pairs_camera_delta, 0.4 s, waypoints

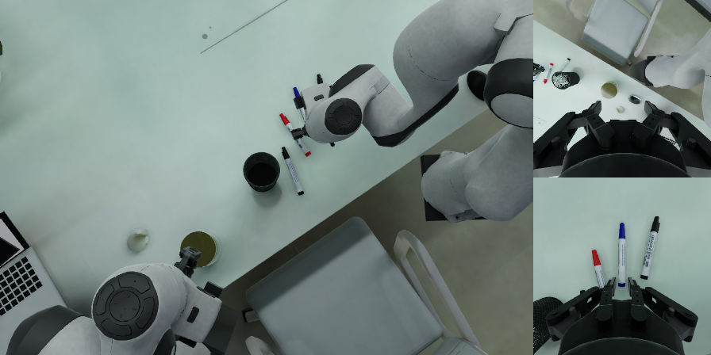R 118 -126 1168, -8 -4 100, 94 -33 6, 26. L -156 197 802, -2 18 98, -44 88 -17, 85. Camera 1159, 1 -16 -99

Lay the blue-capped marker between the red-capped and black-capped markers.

R: position x=+0 y=-11 z=-65 grip=+1 | L: position x=+0 y=+0 z=+0
